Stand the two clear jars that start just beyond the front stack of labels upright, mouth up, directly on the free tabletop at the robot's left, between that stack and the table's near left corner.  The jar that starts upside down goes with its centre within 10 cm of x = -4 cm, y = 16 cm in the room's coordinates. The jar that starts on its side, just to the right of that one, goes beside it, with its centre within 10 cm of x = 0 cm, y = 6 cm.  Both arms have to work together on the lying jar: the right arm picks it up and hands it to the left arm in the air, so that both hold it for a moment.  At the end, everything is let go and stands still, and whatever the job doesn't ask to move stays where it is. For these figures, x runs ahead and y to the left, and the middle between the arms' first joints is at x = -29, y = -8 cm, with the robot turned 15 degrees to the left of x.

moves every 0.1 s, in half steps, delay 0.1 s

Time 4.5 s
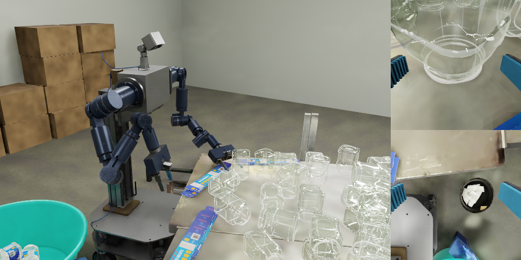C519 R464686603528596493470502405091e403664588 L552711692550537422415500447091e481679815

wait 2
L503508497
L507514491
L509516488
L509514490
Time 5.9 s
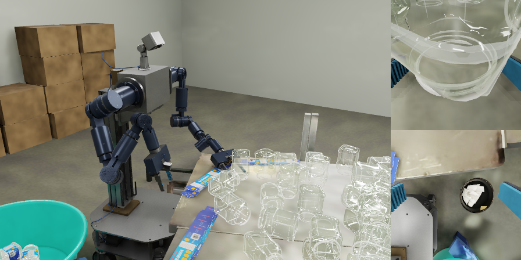C519 R464686603528596493470502405091e403664588 L556716687549537421415500447091e480678807

L500500500500500500460
L500500500500500500460
L500500500500500500460
L500500500500500500460
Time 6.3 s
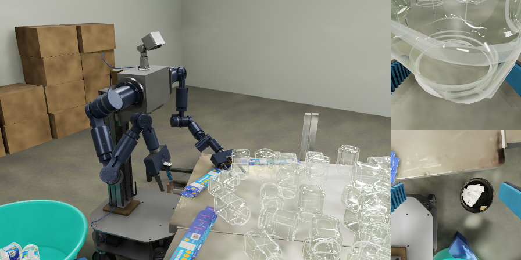C519 R464686603528596493470502405091e403664588 L556716687549537421415500447084e480678807

L500500500500500500460
L500492500
L500482500
L499480503
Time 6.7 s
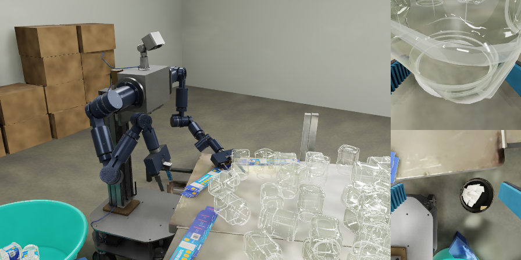C519 R464686603528596493470502405091e403664588 L556715687549538422415500447084e481678808

L499480503
L499478503
L499476503
L498476505
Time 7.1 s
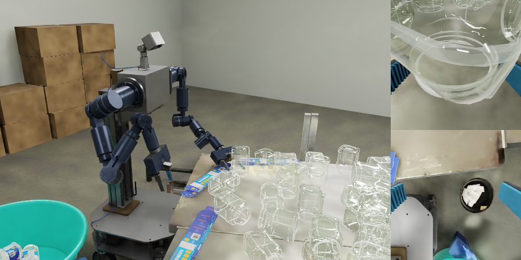C519 R464686603528596493470502405091e403664588 L556711688549538422415500447084e483677810

L498476505
L498476505
L496476506
L496476506
